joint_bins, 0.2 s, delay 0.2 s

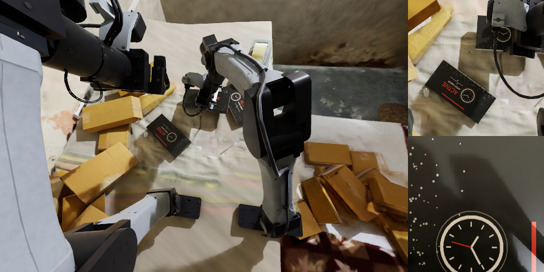R joints 27 132 112 -59 -18 -56, 417 105 63, 4 36 -93, 100 -9 0, 91. L joints 12 78 103 -87 7 11, 273 202 316, 47 -2 -88, -1 -100 2, 98. Camera 64 19 565, 35 12 -93, 13 -99 -8

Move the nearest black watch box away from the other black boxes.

130 134 131 129 126 122 227 128 128 128 128 128 128 255
